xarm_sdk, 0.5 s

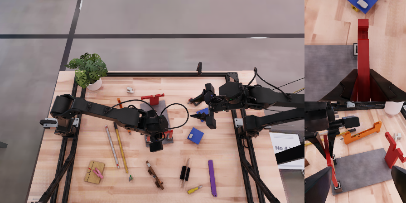R 26 -151 277, 7 84 -54, 100 -9 0, 61. L -40 -19 144, 8 -49 -87, -99 -16 0, 10. Camera -303 8 1029, 43 1 -90, 1 -100 -1
right.set_servo_cartesian([25.7, -151.0, 276.9, -179.8, -57.1, 84.8])
right.set_gripper_position(646)
left.set_servo_cartesian([-40.4, -19.0, 143.6, -179.7, -29.6, -80.8])
left.set_gripper_position(107)

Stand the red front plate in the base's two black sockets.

right.set_gripper_position(651)
left.set_servo_cartesian([-37.6, -20.0, 125.3, -180.2, -28.4, -80.7])
left.set_gripper_position(0)
